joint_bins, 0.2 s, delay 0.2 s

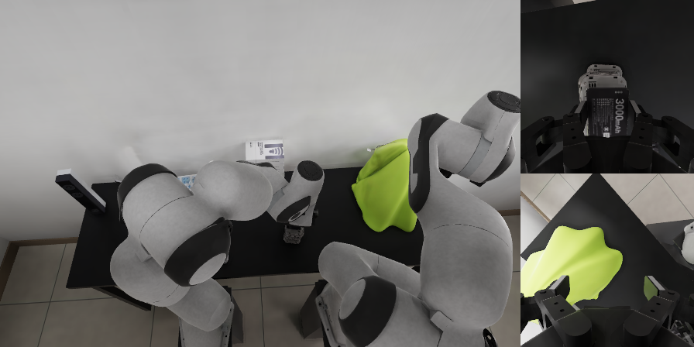R joints -26 -44 -14 -148 -10 106 55, 241 -461 351, 2 -2 -100, -72 70 -3, 85. L joints -35 -3 -18 -153 2 147 90, 251 -87 111, 0 6 -100, 16 98 6, 46. Camera -169 33 1129, 52 -1 -85, -6 -100 -2

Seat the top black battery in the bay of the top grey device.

128 128 128 128 128 128 128 255 129 128 127 128 128 128 128 16
